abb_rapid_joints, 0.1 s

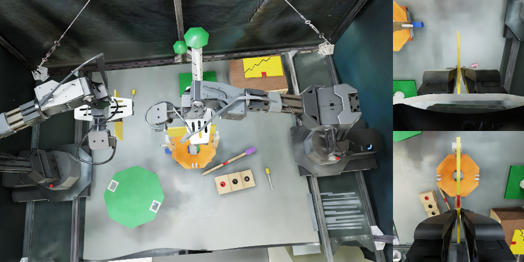R joints -6 19 -35 0 105 -4, 45 -33 284, 0 0 -100, 100 -2 0, 4. L joints 19 -15 14 1 92 110, 106 214 254, 1 2 -100, 1 100 2, 4. Camera -184 -12 1019, 28 -1 -96, -9 -100 -1
T_ROB_R: MoveAbsJ [-6.3,18.5,-34.6,0.1,104.9,-3.8], vmax, fine, tool0;
T_ROB_R: g_MoveTo 3.9;
T_ROB_L: MoveAbsJ [19.4,-15.3,13.6,1.1,92.4,109.5], vmax, fine, tool0;
T_ROB_L: g_MoveTo 3.6;

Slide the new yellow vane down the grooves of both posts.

T_ROB_R: MoveAbsJ [-6.0,17.6,-33.0,0.1,103.2,-4.0], vmax, fine, tool0;
T_ROB_R: g_MoveTo 0.0;
T_ROB_L: g_MoveTo 0.0;
